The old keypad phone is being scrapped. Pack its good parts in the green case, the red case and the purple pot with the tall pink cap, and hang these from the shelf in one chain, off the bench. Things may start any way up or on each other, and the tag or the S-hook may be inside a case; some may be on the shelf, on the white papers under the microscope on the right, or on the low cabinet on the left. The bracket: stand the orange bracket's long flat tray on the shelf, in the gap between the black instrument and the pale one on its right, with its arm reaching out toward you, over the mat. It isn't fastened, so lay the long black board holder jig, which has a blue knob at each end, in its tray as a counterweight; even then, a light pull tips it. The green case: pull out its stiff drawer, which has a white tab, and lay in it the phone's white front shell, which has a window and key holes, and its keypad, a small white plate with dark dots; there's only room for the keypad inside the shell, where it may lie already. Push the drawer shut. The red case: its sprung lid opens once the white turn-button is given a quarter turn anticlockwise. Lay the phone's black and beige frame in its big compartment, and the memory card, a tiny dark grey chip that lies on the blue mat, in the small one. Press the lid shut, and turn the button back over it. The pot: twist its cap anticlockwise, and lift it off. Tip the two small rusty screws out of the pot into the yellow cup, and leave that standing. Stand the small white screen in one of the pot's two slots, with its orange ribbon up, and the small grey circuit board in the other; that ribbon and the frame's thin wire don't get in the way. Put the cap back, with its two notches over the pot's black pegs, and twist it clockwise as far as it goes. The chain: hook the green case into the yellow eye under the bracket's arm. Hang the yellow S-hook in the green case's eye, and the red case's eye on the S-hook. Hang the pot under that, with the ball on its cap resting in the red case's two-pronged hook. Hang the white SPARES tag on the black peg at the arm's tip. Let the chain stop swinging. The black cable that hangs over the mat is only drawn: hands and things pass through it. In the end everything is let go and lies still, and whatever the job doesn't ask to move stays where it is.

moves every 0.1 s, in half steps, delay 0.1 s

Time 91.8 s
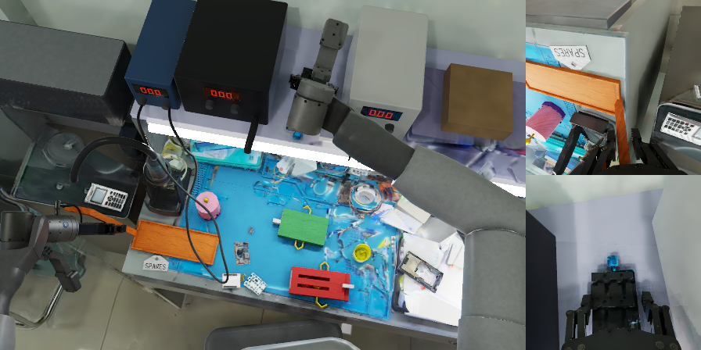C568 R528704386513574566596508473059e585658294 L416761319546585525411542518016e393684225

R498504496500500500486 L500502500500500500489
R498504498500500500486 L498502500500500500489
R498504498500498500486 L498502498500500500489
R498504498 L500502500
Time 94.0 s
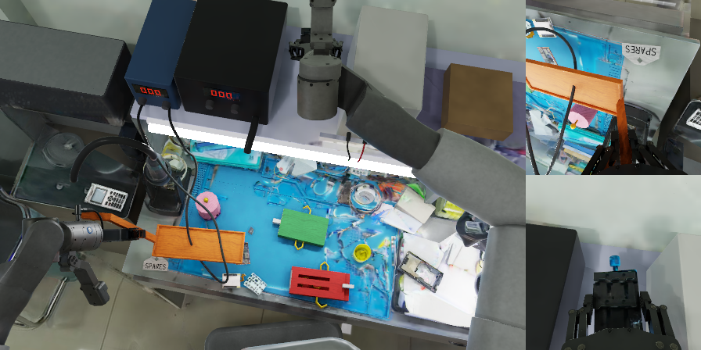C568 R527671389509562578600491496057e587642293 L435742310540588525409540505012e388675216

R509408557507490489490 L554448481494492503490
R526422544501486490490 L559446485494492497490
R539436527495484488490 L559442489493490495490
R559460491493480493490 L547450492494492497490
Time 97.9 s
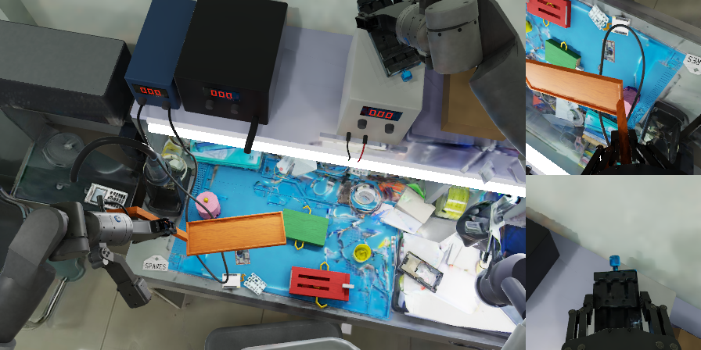C568 R551652388489566574594482530057e608631281 L457717307543588522414547481012e388671223

R500490500 L539408533502478480490
R500490500 L541410534502478474490e500482518
R500490500 L541410536503476468490e499478512
R500490500 L540418539499472470490
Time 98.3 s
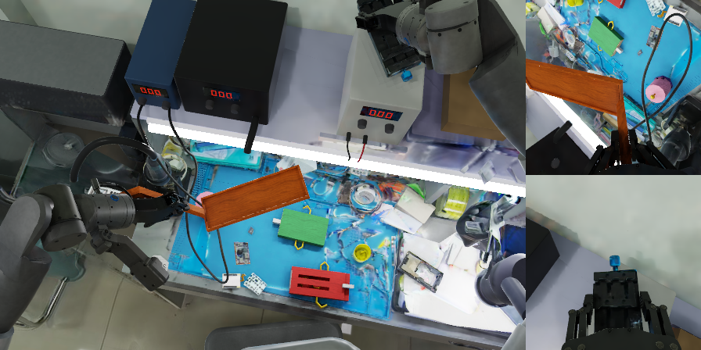C568 R551652388489566574594482530057e608631281 L466698313554578531428562468012e389670228

R500492500 L548422540493470468490
R500492500 L551436535490472475490
R500494502 L545450530488476483490
R500494502 L563460530482470484490e524490568
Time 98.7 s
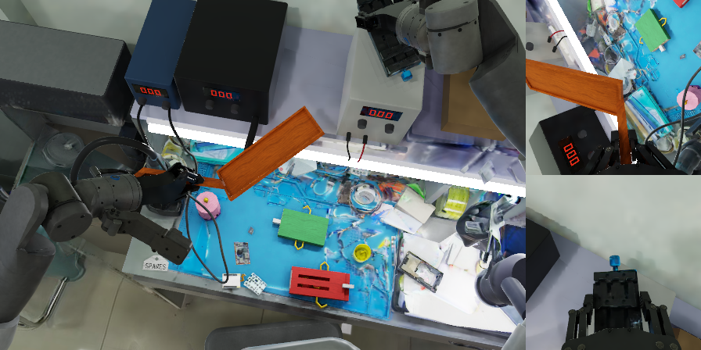C568 R551652388489566574594482530057e608631281 L475684320561569539450571451012e391670236

R500494502 L577464533476460484490e534480583
R500494500 L587478532475456492490
R500494500 L595488533478454498490
R500494500 L598502535479454508490
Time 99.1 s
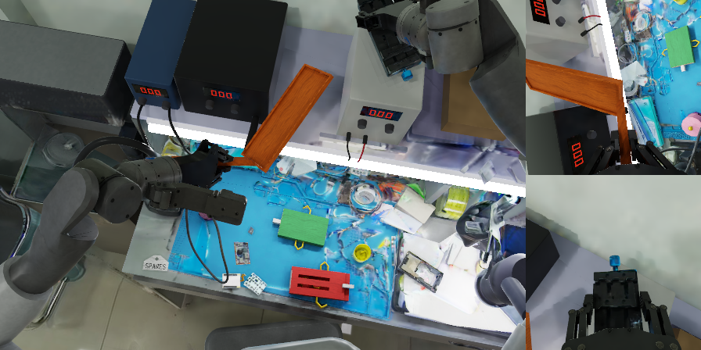C568 R551651388489566574594482530057e608631281 L490679328553571545476564427012e400667253

R500494500 L594510538477454516490e605412615
R500494500 L585520548481462530490e624380599
R500496500 L568524564484468544490
L553530571493480555490
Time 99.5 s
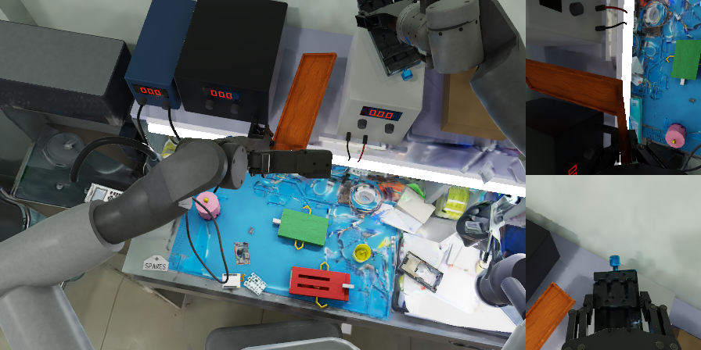C568 R551651388489566574594482530057e608631281 L508682336527585546493549413012e423651275

L543534576502490562490
L524528562507496552490
L513518549510498539490
L503510528506498522490
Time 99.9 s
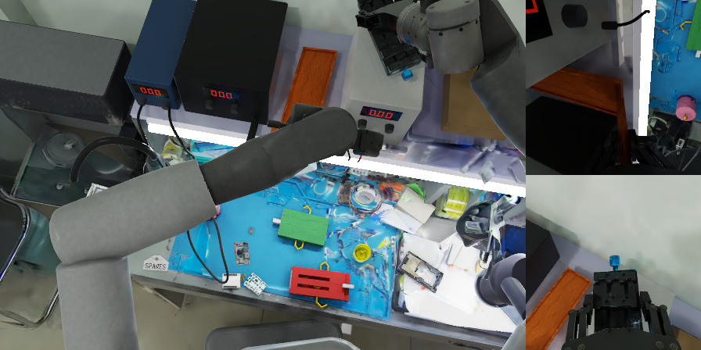C568 R551651388489566574594482530057e608631281 L516689349492588547481545413012e452633281

L501502508503500508490
L496498502
hold
hold
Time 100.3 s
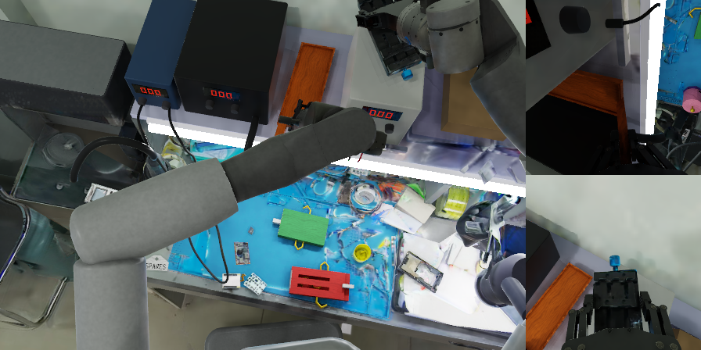C568 R551651388489566575594482530057e608631281 L517690351486587548478545413012e458631281

hold
L500512502
L502524502496502502490
L502530500
L502524500e510492497
L502514500500498500523e508486495
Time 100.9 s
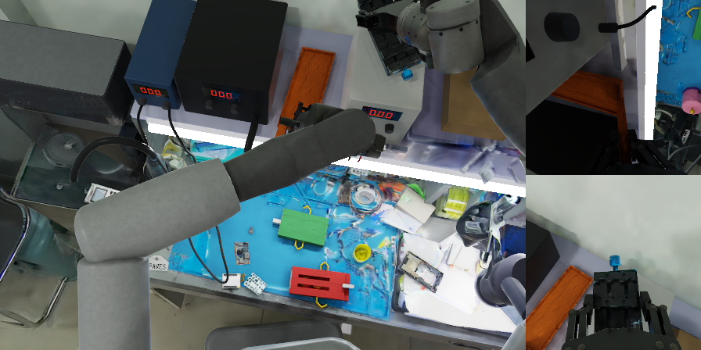C568 R551651388489566575594482530057e608631281 L517694351486587547477543413012e459632281

L496498504502498502523
L500500502500500500518
hold
hold
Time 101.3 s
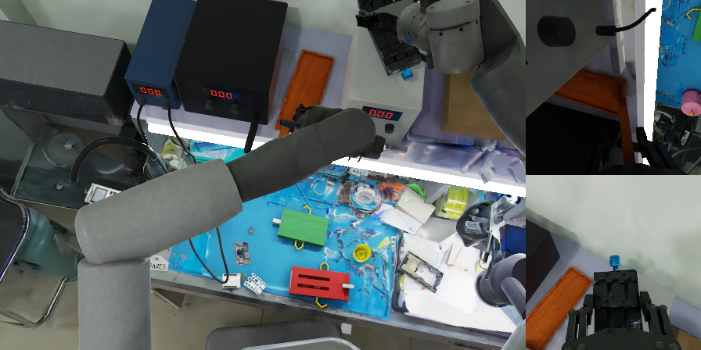C568 R551651388489566575594482530057e608631281 L517694351486587547477543413033e459631281

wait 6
L507492493500506500500
L513482487500514500500
L518472482500518500500
Re501480490 L520470480500518500500e492460483
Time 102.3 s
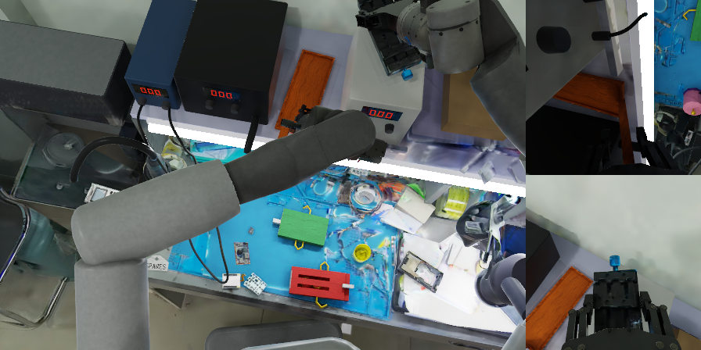C568 R551651388489566575594482530057e608630280 L519693350488587547472543414033e458629280

Re501474488 L519482466500522498500e482458482
R504498502 L508490459504524502500
R485494511501508516490 L499514426500534496500
R470492521503514530490 L499526400499544488500
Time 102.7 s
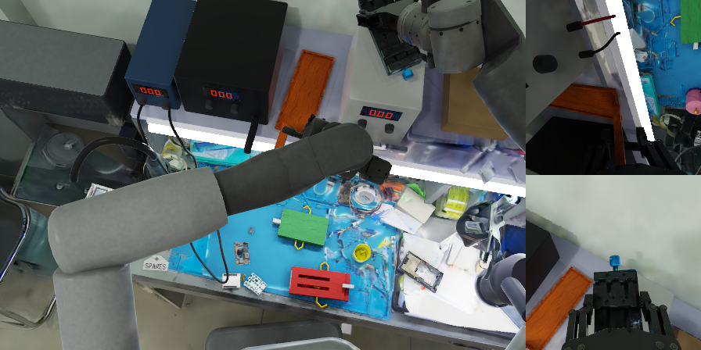C568 R551650389488565575595485529057e607627280 L522691342498587549458543420033e451625277

R444502525497518530490 L474544394498546476500
R424512527489518529490 L455554400497546468500e325570458
R412522522486516519490 L430560418496542458500e308596419
R417528520485516511490 L419558431498540452500
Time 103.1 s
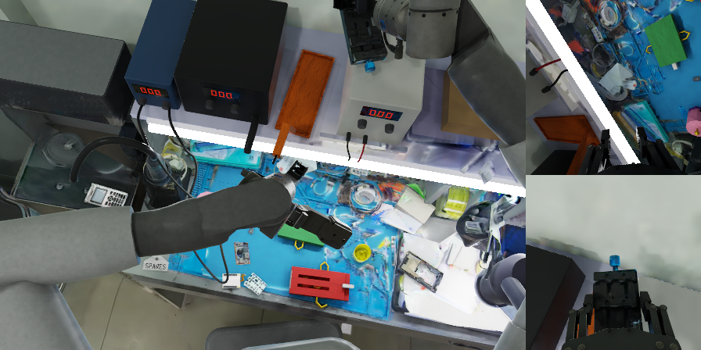C568 R539650394484565575599507515057e600628284 L516699323530584544443553437033e422634270

R429540513488516505490e419530540 L419548447496530452500
R443546509492518499490e429544535 L428540458492522455500
R462574499494520499490 L429534466491514449500
R477586494500522496490 L421534469489506443500
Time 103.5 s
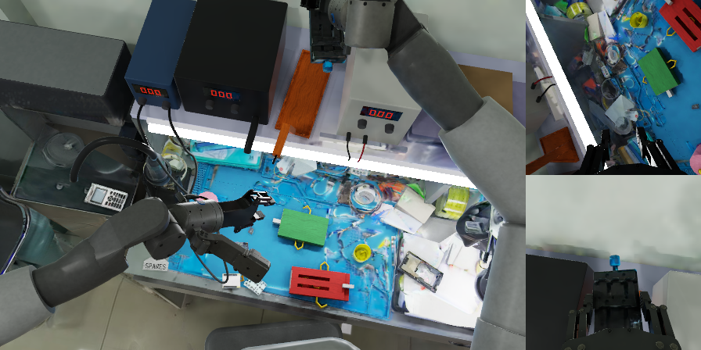C568 R528657396493569572599510500057e585633291 L503706313568567531452572449033e394652245

R497594492500522496490 L411540466489498441500
R499596490496520498490e491560515 L406544464491492441500e479536402
R499596490492518503490e485564513 L402550461491488441500e489530429
R491602489489518507490 L400552461491486441500
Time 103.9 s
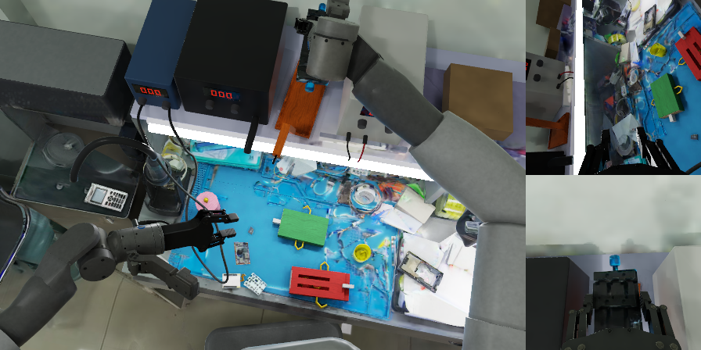C568 R528673396506569572598509483057e582642294 L487711306591531528488584447033e387660225

R491598491489518507490 L421548467490488457500
R493596493489518507490 L444542477491492473500
R495578494490512505490 L475518488497496486500
R493562495492504503490e486540503 L492512497
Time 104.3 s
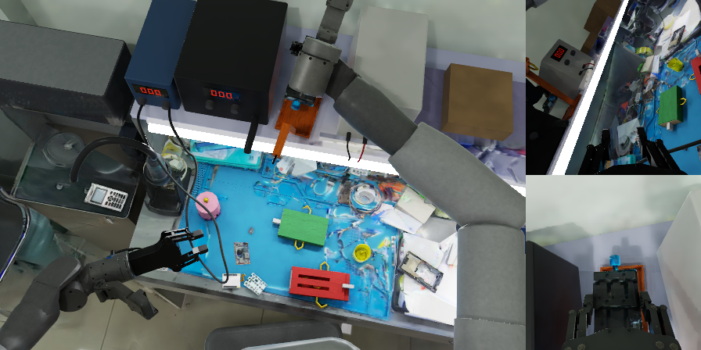C568 R528691394511574566594513469057e579650295 L473718300594505534516581443033e387664221

R494534497e492530501
R493518495
R494504499
R496504498
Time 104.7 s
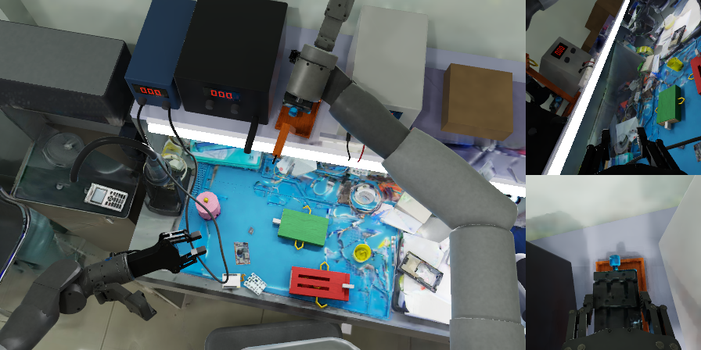C568 R528697394511576564594513467057e577655295 L472719300594504534517580443033e387664221

R496504498
R496504498
R496504498
R496504498
R496502498
R496502500
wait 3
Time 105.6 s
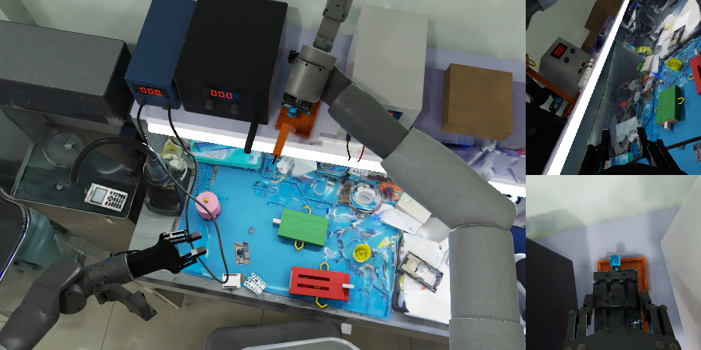C568 R527697394511576564594513468057e577655295 L472719300594505534517580443033e387664221

hold
R502504498
R502504498500502498490
R502506498
R502504498
R502506496498500498490
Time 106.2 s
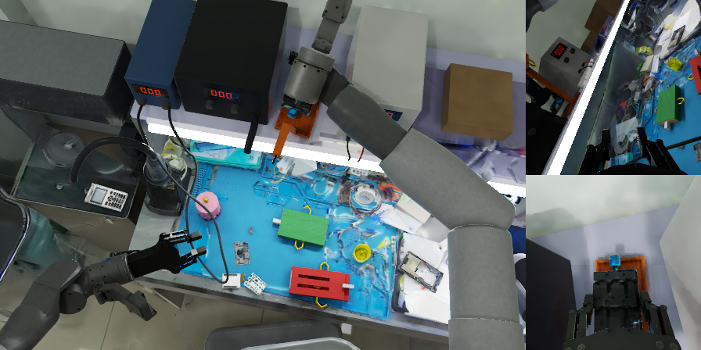C568 R527698394512576564594512467057e577655296 L472719300594505534517580443033e387664221

R504506498
R502506498
R502506496498502498490
R502504496
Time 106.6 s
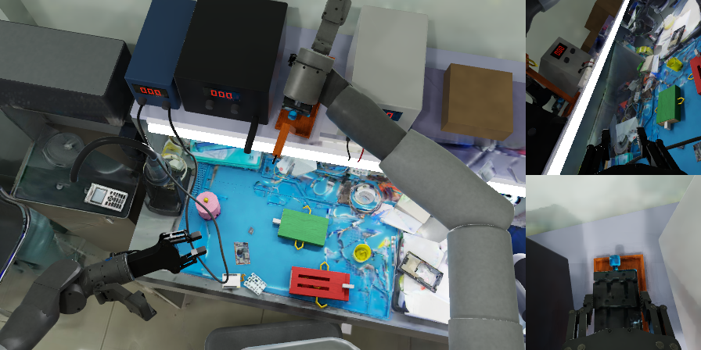C568 R527699393513577563594511467057e577655296 L472719300594505534517580443033e387664221

R500504498
R502506498e498512500
R502506498498500500490e496512500
R500508496
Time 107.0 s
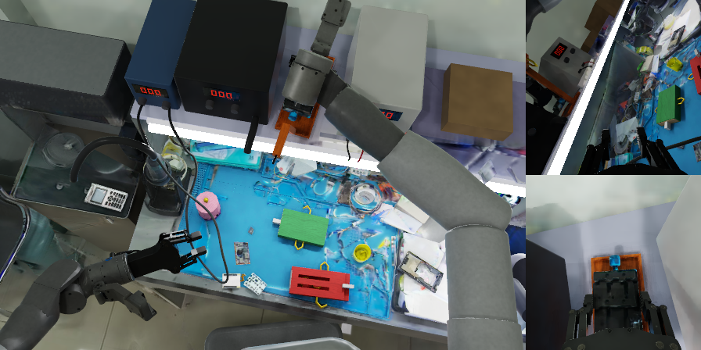C568 R528700393514577562594510466057e576656296 L472719300594505534517580443033e387664221

R500506496498502500490
R502504496
R500504498
R500506500
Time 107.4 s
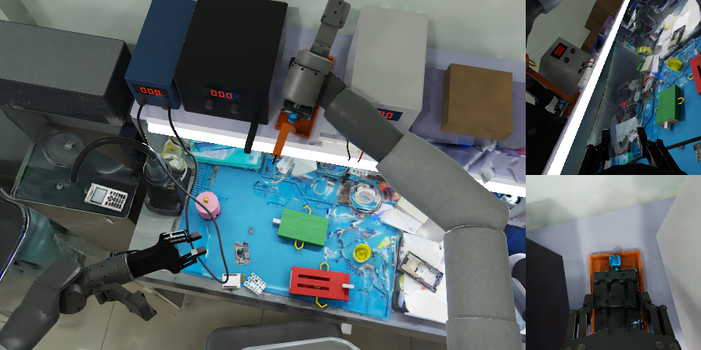C568 R528701392514578561593510466057e576657296 L472719300594505534517580443033e387664221

R500506500498500498490
R502506500
R500504498
R500504498
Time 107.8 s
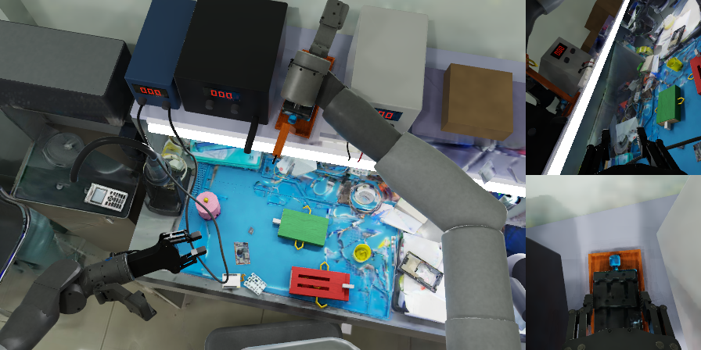C568 R528702392515578561594509466057e575657296 L472719300594505534517580443033e387664221

R500506500
R502506500
R502506500
R502506500
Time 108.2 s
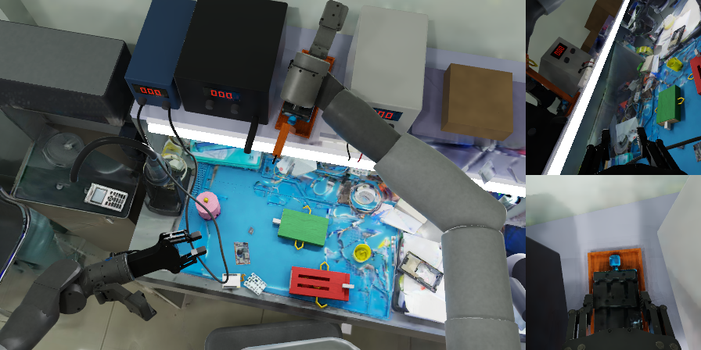C568 R528703392515578561594509466057e575658296 L472719300594505534517580443033e387664221

R502508500
R502510500
R502512498
R500500500
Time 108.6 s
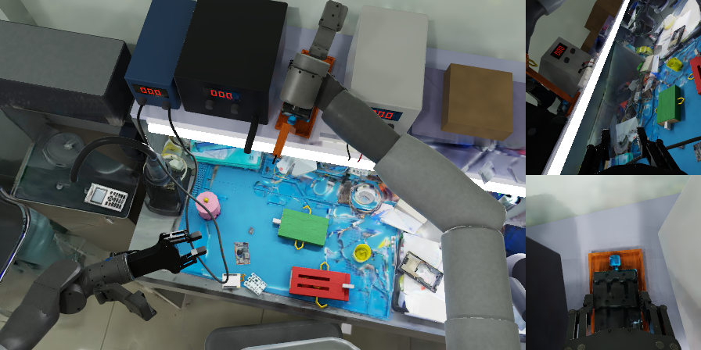C568 R528703392515578561594509466057e575658296 L472719300594505534517580443033e387664221

hold
hold
hold
R500500500502500500514
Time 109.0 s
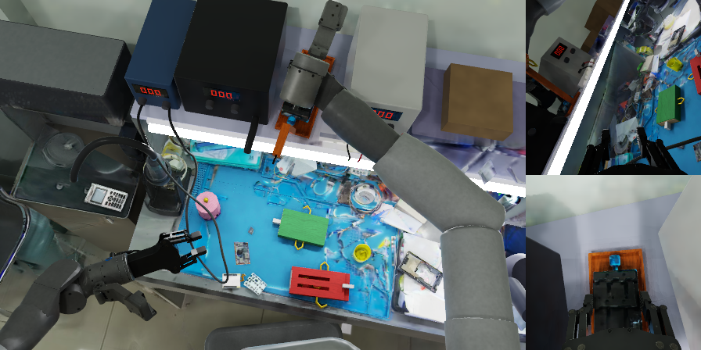C568 R527703392515578561594509466057e575658296 L472719300594505534517580443033e387664221

R500500500502500500511
R502502500500500500508
R504504500
R504504500
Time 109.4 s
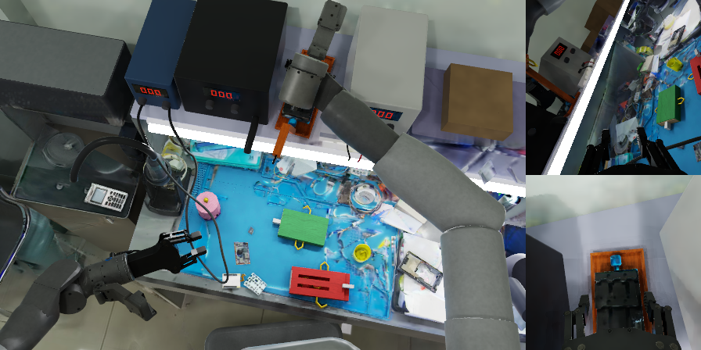C568 R527703392515578561594509466067e575658296 L472719300594505534517580443033e387664221

R504504500
R504504500
R504504500
R502504500
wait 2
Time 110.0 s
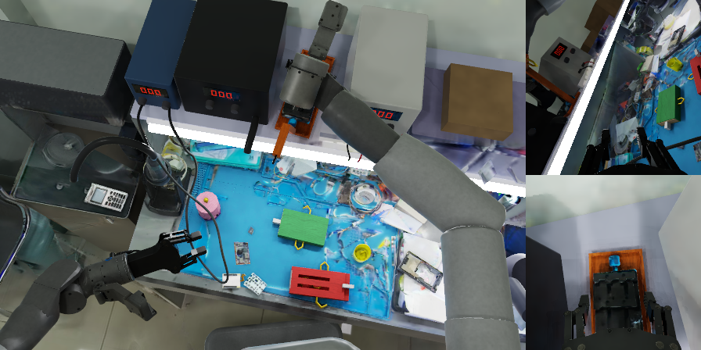C568 R527703392515578561594509466067e576658295 L472719300594505534517580443033e387664221

hold
R500480500504498502500
R500460500510496503500
R498440498514488501500
R495432494514482499500
R491414487516468495500
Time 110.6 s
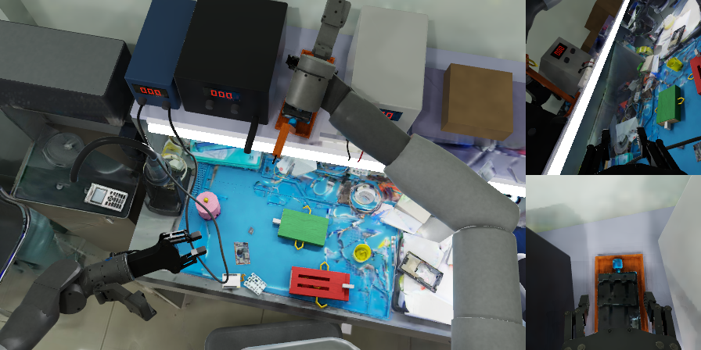C568 R527696392511574567595511472067e581656295 L472719300594505534517580443033e387664221

R486400479519458488500
R485388469525450486500
R484388459527444487500
R494408454525450488471
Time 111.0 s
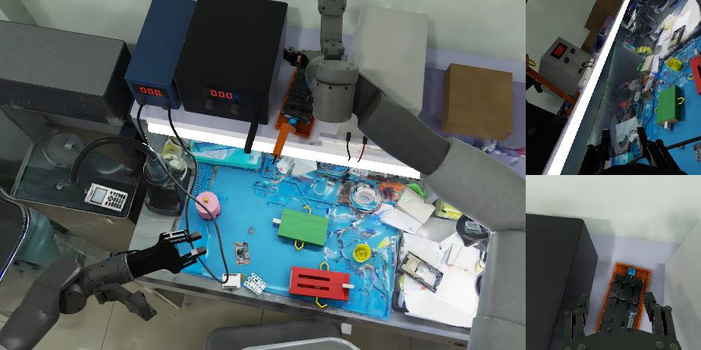C568 R523677386492563577600505506067e594651291 L472719300594505534517580443033e387664221

R500432454521458486471
R502454438516452478481e572476457
R509464425514446473495
R516484412515444468500
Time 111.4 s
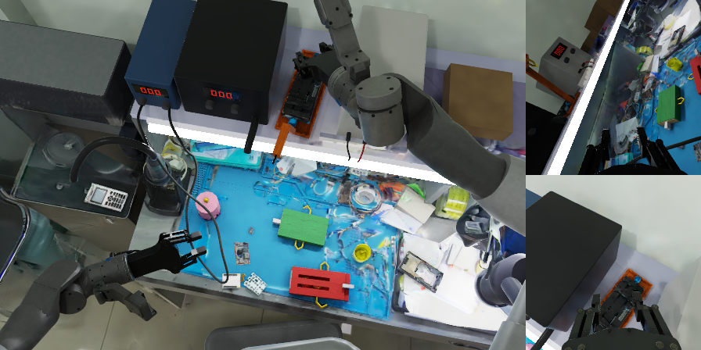C568 R522665375471556578590489542038e609647283 L472719300594505534517580443033e387664221

R517502406515446468500
R517528398517448468500
R515544398521448468500
R508566407517454470500
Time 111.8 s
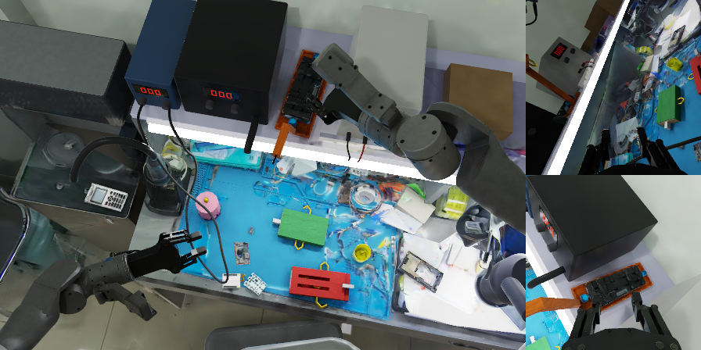C568 R525667355453555569561463570038e624646271 L472719300594505534517580443033e387664221

R502574417516458472500
R498572436512466477500
R496566452510474481500
R486588455510472479500
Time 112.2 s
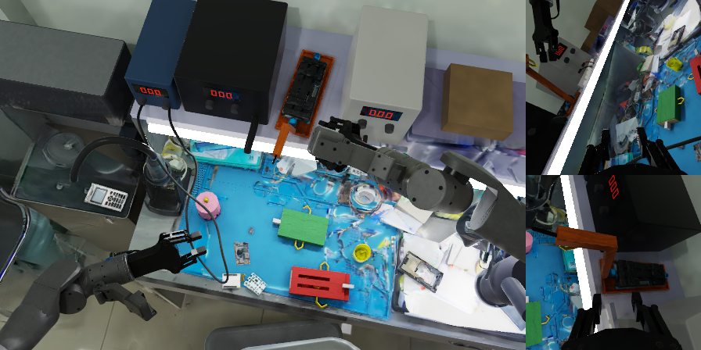C568 R525681340445557562531445578038e631648261 L472719300594505534517580443033e387664221

R481616449508466477500
R479632450504466476500
R482634455502468476500
R482634453498462474500
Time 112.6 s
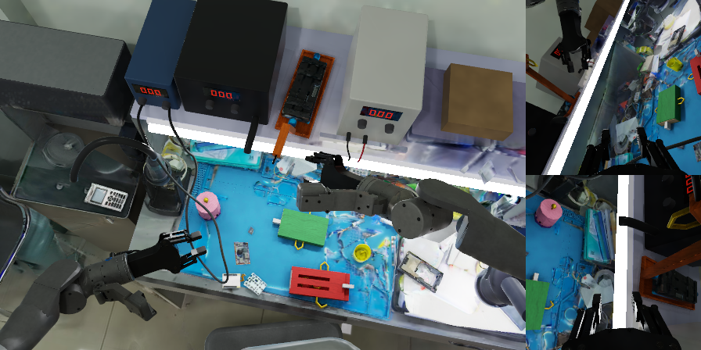C568 R522703332442562553502437577038e631650262 L472719300594505534517580443033e387664221

R488636455493458470500
R496624460493454465500
R501614462492450461500
R503598470494450456500
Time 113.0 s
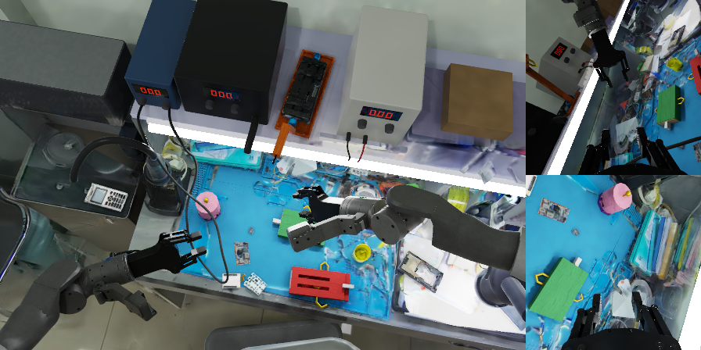C568 R520730322445577531463444574038e625651270 L472719300594505534517580443033e387664221

R504588474496452456500
R502578478496452456500e421498563
R504576478496452454500e411502562
R502576478494454454500
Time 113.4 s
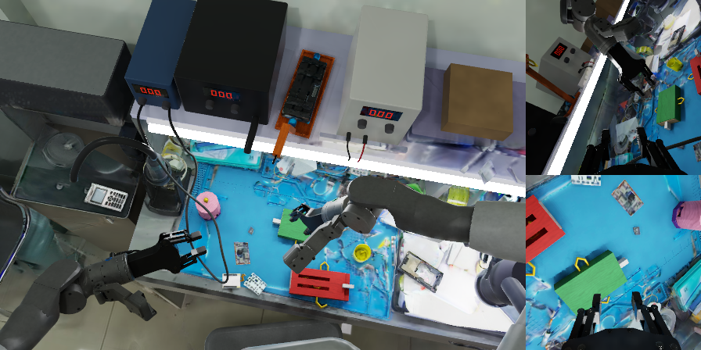C568 R521748316466593511424466555038e610650283 L472719300594505534517580443033e387664221

R504576478494454452500
R503562484496460460500
R501550486497468468500
R499528492498482482500
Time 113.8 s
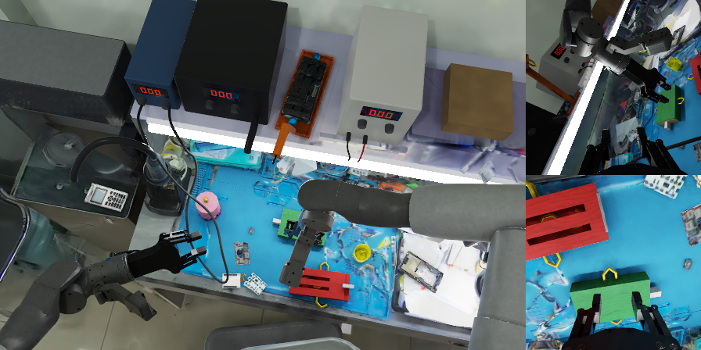C568 R523762312494600501405494530038e591651293 L472719300594505534517580443033e387664221

R496510496499494494500
hold
hold
hold
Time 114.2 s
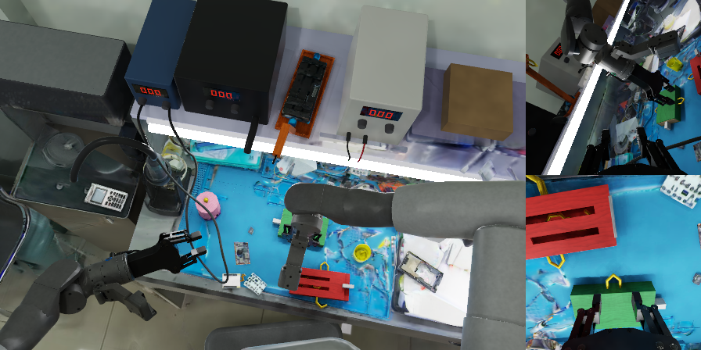C568 R523764311500600500403500525038e586652294 L472719300594505534517580443033e387664221

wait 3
R502514498
R503530494
R503540492
R501544494
R502534496
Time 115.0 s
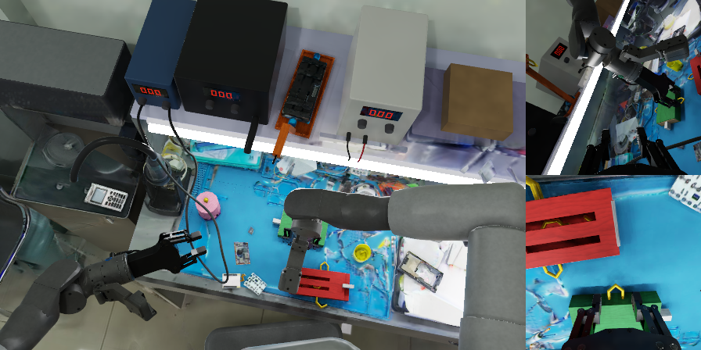C568 R523770311500600500403500525038e585655294 L472719300594505534517580443033e387664221

R500522496
R498510500498500500472
R500504500498500500472
R500500500500500500482
